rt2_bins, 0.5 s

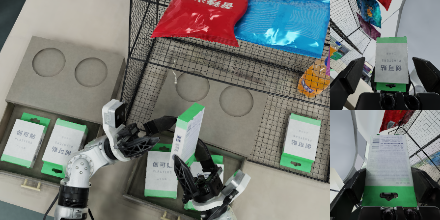R 268 28 212, 63 60 50, 74 -28 -61, 71. L 296 79 219, 30 -75 59, -74 21 64, 81. Camera 73 16 934, 34 9 -94, 26 -97 0

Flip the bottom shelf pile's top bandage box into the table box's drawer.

0 128 128 128 127 128 127 52 129 124 130 123 126 125 0
